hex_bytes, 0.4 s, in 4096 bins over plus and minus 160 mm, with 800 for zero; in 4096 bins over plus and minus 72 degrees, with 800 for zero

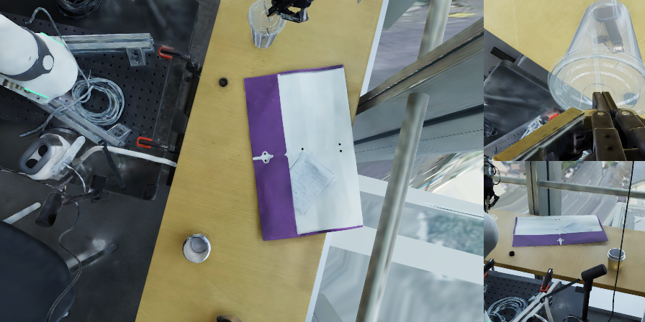R 76 724 395, -53 85 -6, 42 20 -89, 4. Camera 867, 0 100 4, 100 0 0

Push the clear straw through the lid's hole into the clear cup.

7FC8077FD80080080099C
